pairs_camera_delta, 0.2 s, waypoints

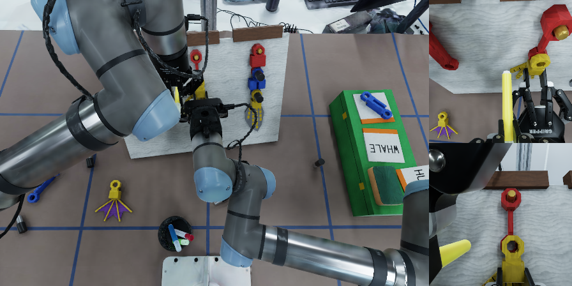R -41 -134 688, -13 -73 67, 99 -12 6, 30. L -91 -105 579, -2 45 89, 99 -9 7, 14. Camera 797, 2 -35 -94

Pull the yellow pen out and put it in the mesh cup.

R: position x=+0 y=+0 z=+0 rotation rx=+0.0 ry=-0.1 rz=+0.0 grip=-16 | L: position x=-4 y=-1 z=-1 rotation rx=+0.0 ry=+0.0 rz=-0.1 grip=-14
